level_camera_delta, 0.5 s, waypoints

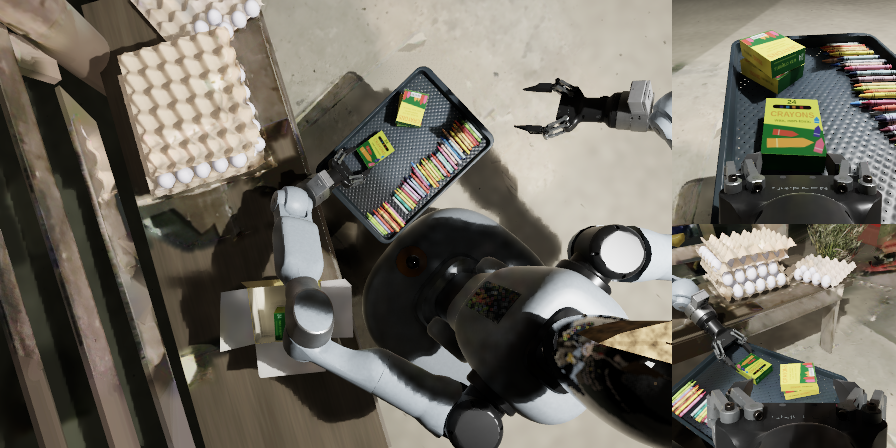R 415 997 310, -80 57 20, 25 2 97, 85. L 83 1293 257, 66 55 51, 58 5 -81, 66. Camera 1242, 0 100 5, 100 0 0

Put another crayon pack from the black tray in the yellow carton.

R500500500500500500501 L496467496500500500483
